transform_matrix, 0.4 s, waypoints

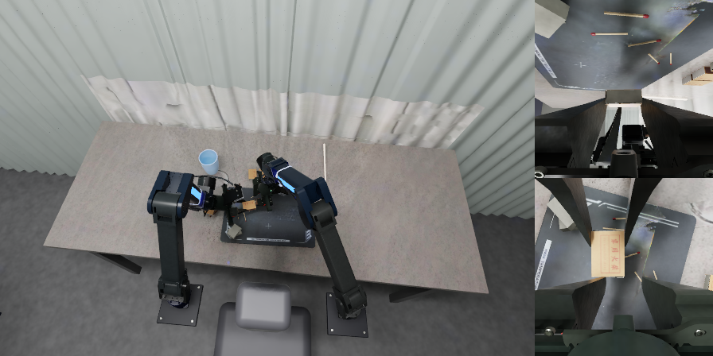R 386 58 82, -12 39 -91, 96 28 -1, 41. L 354 105 84, 22 -75 -62, 96 28 0, 36. Camera -100 -21 1161, 48 3 -88, 6 -100 0
right matrix: -0.251 0.961 -0.119 0.386 0.876 0.277 0.394 0.058 0.412 -0.005 -0.911 0.082; gripper: 0.041
left matrix: -0.177 0.960 0.216 0.354 0.599 0.279 -0.751 0.105 -0.781 -0.003 -0.625 0.084; gripper: 0.036

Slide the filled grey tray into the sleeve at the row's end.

right matrix: -0.267 0.960 -0.080 0.387 0.870 0.276 0.409 0.048 0.415 0.040 -0.909 0.104; gripper: 0.057
left matrix: -0.183 0.957 0.226 0.357 0.597 0.291 -0.747 0.105 -0.781 -0.002 -0.625 0.084; gripper: 0.026
